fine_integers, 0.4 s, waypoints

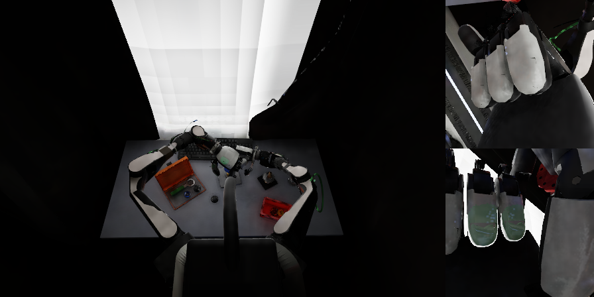R 414 -5 128, -65 73 21, -74 -67 0, 21, tips 38 93 75, 40 49 82, 18 74 8, 34 71 -5, 48 69 -18. L 325 19 197, -60 14 -79, -28 -96 5, 41, tips 28 -102 90, 32 -39 97, 16 -73 20, 28 -76 2, 48 -71 -4. Camera -169 15 1170, 55 1 -83, 2 -100 0
41372,-481,12816,-15136,6780,18681,2081,3769,9303,7492,4014,4930,8239,1794,7385,822,3422,7140,-536,4785,6944,-1780,32541,1899,19672,-28957,4367,10002,4066,2843,-10225,8994,3226,-3894,9700,1588,-7279,2033,2797,-7602,223,4765,-7140,-386

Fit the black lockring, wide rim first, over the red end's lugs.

41371,-482,12816,-15129,6786,18683,960,3769,9308,7493,4014,4924,8241,1795,7385,823,3422,7140,-536,4784,6944,-1781,27535,6732,4439,-27881,4776,10645,4580,2855,-10149,8982,3230,-3974,9678,1585,-7278,2029,2797,-7602,222,4765,-7140,-386
